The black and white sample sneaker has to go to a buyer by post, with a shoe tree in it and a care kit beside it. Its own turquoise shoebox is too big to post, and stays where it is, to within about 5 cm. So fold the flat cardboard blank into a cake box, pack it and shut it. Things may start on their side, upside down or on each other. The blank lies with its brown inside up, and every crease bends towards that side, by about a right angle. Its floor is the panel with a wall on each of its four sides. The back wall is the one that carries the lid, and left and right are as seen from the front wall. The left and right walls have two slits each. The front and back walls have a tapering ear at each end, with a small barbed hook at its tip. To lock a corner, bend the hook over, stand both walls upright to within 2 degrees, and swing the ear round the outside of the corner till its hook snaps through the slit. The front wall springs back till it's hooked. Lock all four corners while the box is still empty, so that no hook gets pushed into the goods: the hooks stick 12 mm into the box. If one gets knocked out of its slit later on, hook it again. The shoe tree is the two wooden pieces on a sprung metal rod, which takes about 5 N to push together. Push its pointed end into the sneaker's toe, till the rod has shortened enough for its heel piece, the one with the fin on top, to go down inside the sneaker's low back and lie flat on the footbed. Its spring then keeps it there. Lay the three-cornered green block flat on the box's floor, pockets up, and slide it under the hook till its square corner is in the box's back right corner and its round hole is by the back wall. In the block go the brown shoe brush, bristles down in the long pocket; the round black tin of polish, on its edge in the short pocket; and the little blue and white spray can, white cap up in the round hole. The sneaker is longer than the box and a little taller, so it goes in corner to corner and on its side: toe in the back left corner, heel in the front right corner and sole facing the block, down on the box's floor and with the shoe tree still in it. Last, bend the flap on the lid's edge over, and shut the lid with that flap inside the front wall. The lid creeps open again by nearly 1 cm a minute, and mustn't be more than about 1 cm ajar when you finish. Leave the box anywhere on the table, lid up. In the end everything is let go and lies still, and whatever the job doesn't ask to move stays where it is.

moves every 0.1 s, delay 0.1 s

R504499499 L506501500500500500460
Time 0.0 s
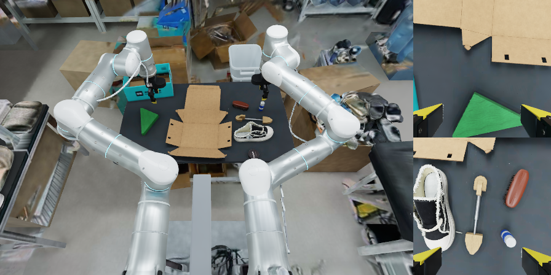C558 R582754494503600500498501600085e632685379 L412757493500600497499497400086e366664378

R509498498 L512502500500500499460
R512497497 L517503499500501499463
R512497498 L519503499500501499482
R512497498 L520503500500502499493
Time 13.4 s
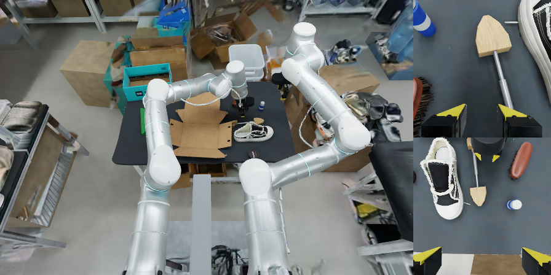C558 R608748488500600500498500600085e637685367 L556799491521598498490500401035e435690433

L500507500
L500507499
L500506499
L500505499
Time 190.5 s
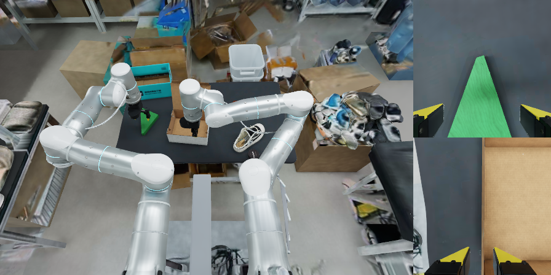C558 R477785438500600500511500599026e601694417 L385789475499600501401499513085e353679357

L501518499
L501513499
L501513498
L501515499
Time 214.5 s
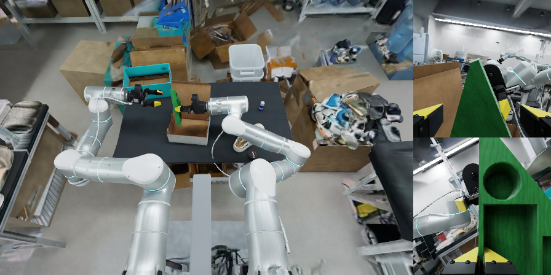C558 R445754465401513502508549587005e612758385 L426740477599512500501488401085e349716352

R505509496497500485496 L491506495500500517500
R504505498500499489496 L492500497501500512500
R502503497500499490496 L493500497500500511500
R506509498497500486496 L491507495499500516500
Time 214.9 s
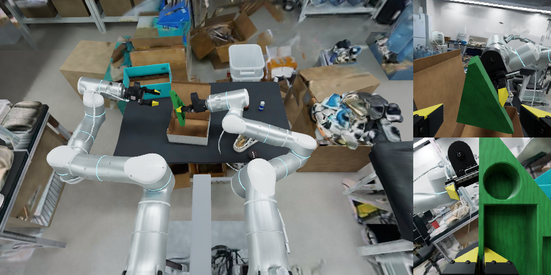C558 R448757465404529502516550585005e617746390 L423741476595530500504488401085e348705350

R505505499500500490496 L493500497500500512500
R504503501500500490496 L493499497501500511500
R507510500498501485496 L490506495500501516500
R505504502500500489496 L493501496500501512500
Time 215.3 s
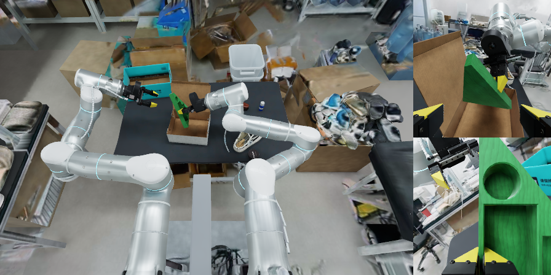C558 R450762464411545501526550583005e619735395 L419743475588548500506489401085e349694349

R505503502500500490496 L494499498500500512500
R508510502498502486496 L490506495499500516500
R505504502500501490496 L493501496500500511500
R504502501500500490496 L494500497501500511500
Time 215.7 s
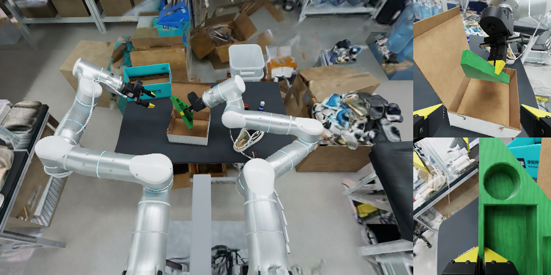C558 R453765465420560501536546581005e619724399 L415744474577564500508490401085e351682348

R508509502498501485496 L489506494500500516500
R505503503500501490496 L493500496500501512500
R503500504501501490496 L495500496500501512500
R508509502499502485496 L490506495500500516500
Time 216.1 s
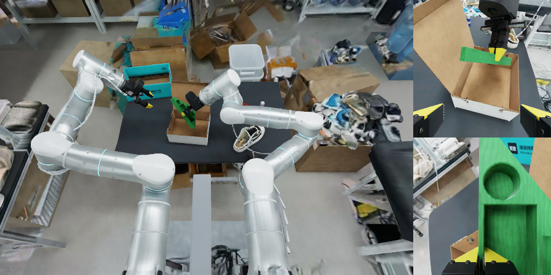C558 R456768465431573501544542579005e617716403 L411745473564577500510492401085e353673347

R503503502500500490496 L495501496500501511500
R502501503500501491496 L495501496500501511500
R508508503499503486496 L489505495500500516500
R504504502500501490496 L495502496500500512500
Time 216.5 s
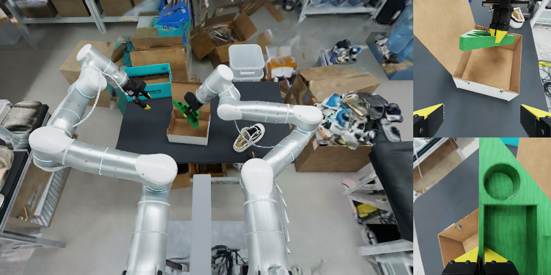C558 R459771465443582500552536577005e614710407 L408746472551586500511493401085e356665347

R501501502500500492496 L496501496500501511500
R506506503499502489496 L491504495499500513500
R504505503500502489496 L493502496500500512500
R502503502500501490496 L495503496500501511500
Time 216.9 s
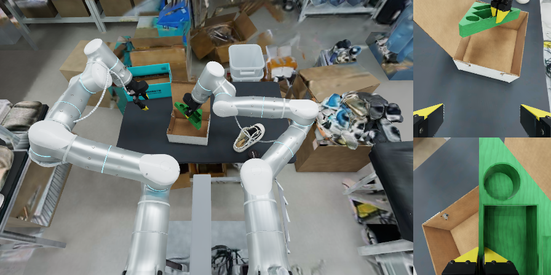C558 R462775465460591500560527575005e609704412 L403746471532595500513496401085e362654347

R503504502500501490496 L494503495500501511500
R502504502500501491496 L495502497500501511500
R502502502500501493496 L497502497500500509500
R502502502500501494496 L497502497500500508500
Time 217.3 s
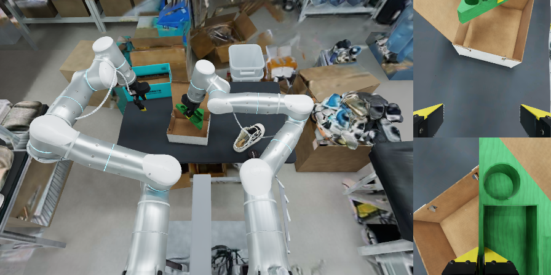C558 R464777465472596500565519574005e603700416 L400747470518598500513498401085e366648347

R502503502500501494496 L497503497499501507500
R502504501500501494496 L498503498499501507500
R501503501500501494496 L498503498500501506500
R501502502500501495496 L499503498500501506500
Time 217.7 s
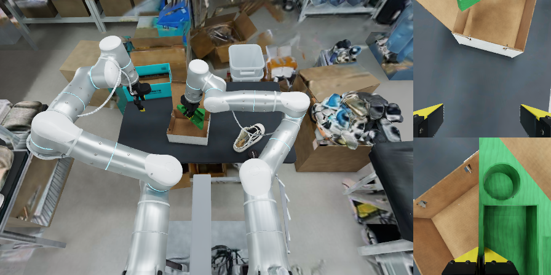C558 R466779466482598500568512573005e599698419 L398747469507600500513499401085e369643347

R500502502500501496496 L499503498500500505500
R501502502500501497496 L500502498500501504500
R501502501500500497496 L501502498
R502502501500500496496 L502502499
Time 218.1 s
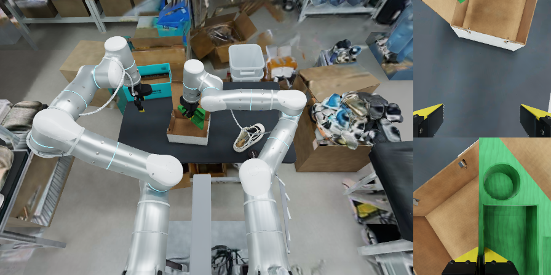C558 R467780466487599500569509572005e595698421 L397748468501600500513500401085e371641348

R502502501500501496496 L501502500
R501502501500501497496
R501502501500501497496
R502502501500501496496
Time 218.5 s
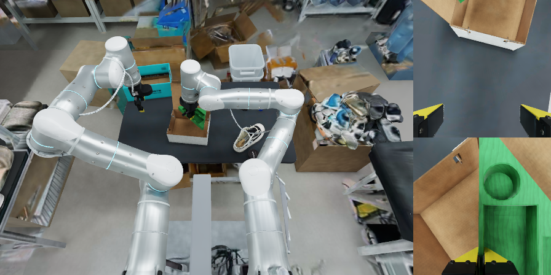C558 R468781466492600500570505571005e593697423 L397748468500600500512500401085e372641348

R501502501500500496496
R500502501500500497496
R501502502500501497496
R502503502500501496496
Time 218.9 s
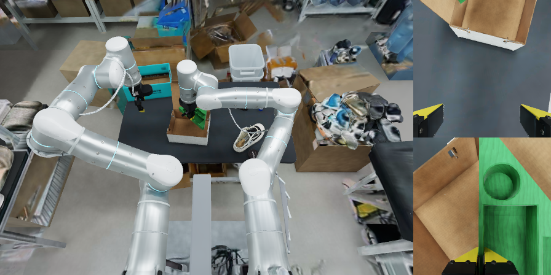C558 R469781466497600500571502571005e590697424 L397748468500600500512500401085e372641348

R501502501
hold
hold
hold
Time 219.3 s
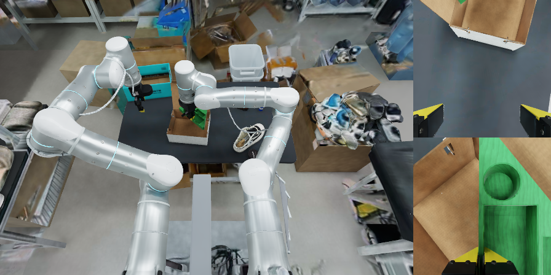C558 R469782466500600500571500570005e588697425 L397748468500600500512500401085e372641348

hold
R500506501
R500512500
R501517499
R502520497
R501519497
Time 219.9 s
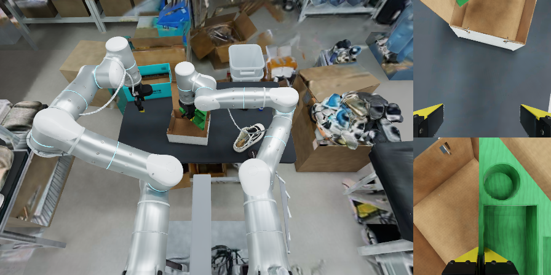C558 R468785467499600500572500570005e588697425 L397748468500600500512500401085e372641348

R502514496
R501514496
R500515497
R501518497
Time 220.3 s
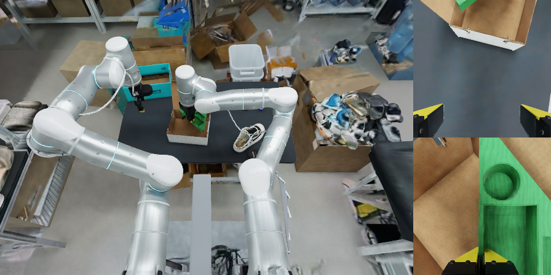C558 R468790467499600500572500570005e587697425 L397748468500600500512500401085e372641348

R501519496
R501519496
R501514496
R502514496
